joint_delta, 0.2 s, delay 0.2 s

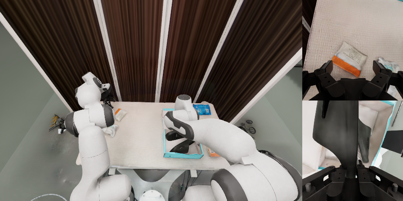R joints 2 -12 15 -144 3 122 42, 381 -136 198, -17 -6 -98, -94 -29 18, 11. L joints 17 44 7 -76 -30 97 69, 646 393 140, -14 -51 -85, -98 -7 20, 85. Camera -61 52 1060, 65 1 -76, 6 -100 3

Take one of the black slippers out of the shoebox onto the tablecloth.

R502500498502500498499489 L522551480581543470653500
